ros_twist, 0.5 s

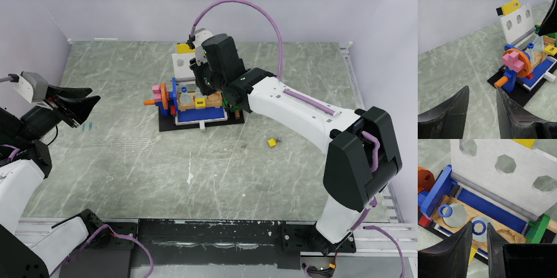R 427 32 160, 66 49 -57, 58 -81 -3, 17. L 330 304 232, 79 -61 0, -61 -79 0, 32. Camera 1 -1 720, 39 1 -92, 1 -100 0

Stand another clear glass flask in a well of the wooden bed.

right_twist: {linear: {x: -0.001, y: 0.001, z: -0.001}, angular: {x: 0.00, y: 0.00, z: 0.00}}
right_gripper: {position: 0.000}
left_twist: {linear: {x: 0.000, y: 0.000, z: 0.000}, angular: {x: 0.00, y: 0.00, z: 0.00}}
left_gripper: {position: 0.031}
